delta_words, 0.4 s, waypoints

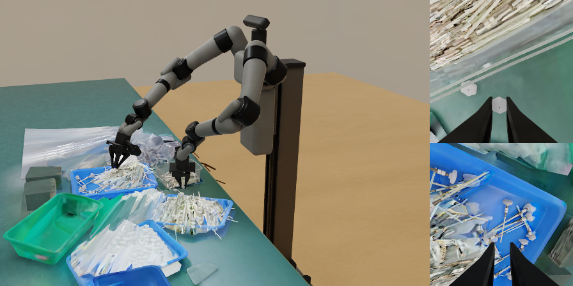R -393 712 1687, -29 92 -25, -66 -38 -65, 15. L -128 804 1695, 0 99 12, 100 0 3, 13. Base. Camera 833, 0 34 94, 100 0 0

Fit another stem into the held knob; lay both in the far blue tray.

R right 65 up 15 away 75 tipaway 8 ccw 23 tipright 2 open 1 L right 3 up 66 near 38 tipaway 6 ccw 5 tipright 8 close 13 B500500499
